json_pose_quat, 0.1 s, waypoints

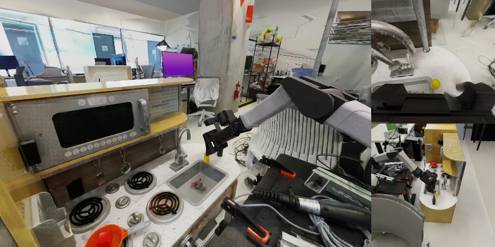R 608 -146 70, 73 -5 -68, -7 -100 0, 55. Camera 228 402 481, 67 -64 -36, -69 -73 2
{"arm": {"position": [0.608, -0.146, 0.070], "rotation": [0.013, 0.917, -0.034, 0.397], "gripper": 0.055}}

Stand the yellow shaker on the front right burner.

{"arm": {"position": [0.607, -0.151, 0.071], "rotation": [0.014, 0.918, -0.033, 0.395]}}
